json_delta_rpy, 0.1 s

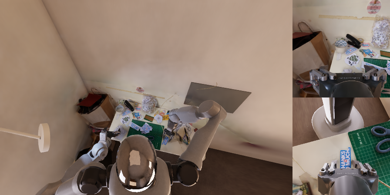R 333 -215 12, -30 19 -94, 54 84 0, 44. L 412 212 150, 80 -14 -58, -16 -99 2, 102. Camera -126 -27 1333, 57 -2 -82, -5 -100 0

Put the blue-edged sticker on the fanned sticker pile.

{"right": {"grip": 0.15}}
